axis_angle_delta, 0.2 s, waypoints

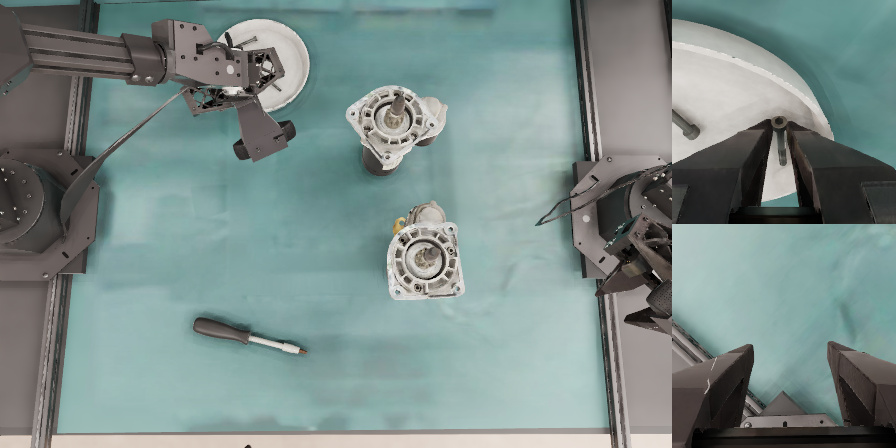R -139 -327 201, -29 30 -91, 71 70 1, 39. L 218 170 16, 34 18 -92, -46 89 1, 7. Camera -164 13 799, 19 -2 -98, 1 -100 2

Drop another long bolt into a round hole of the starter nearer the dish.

right position: 0.0 -0.1 0.0; rotation: -0.29 -0.32 -0.90 0.9; gripper: 4.0
left position: 0.0 -0.1 0.8; rotation: 0.64 -0.23 0.74 0.7; gripper: 0.0
